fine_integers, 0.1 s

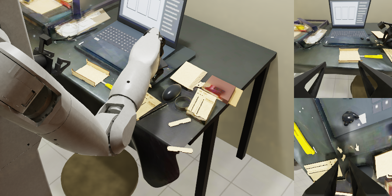R 643 -27 47, 3 12 -99, 94 -34 -1, 27. L 438 262 130, 92 3 -40, 3 -100 -1, 89. Camera -237 -768 1025, 55 48 -68, 65 -76 -1
64265,-2717,4708,-25001,-17598,-1513,2725,43751,26219,13021,-26033,-305,-17124,8900

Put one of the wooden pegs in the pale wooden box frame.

64303,-2751,3811,-24977,-17534,-1463,2673,43732,26218,13002,-26040,-304,-17113,8899
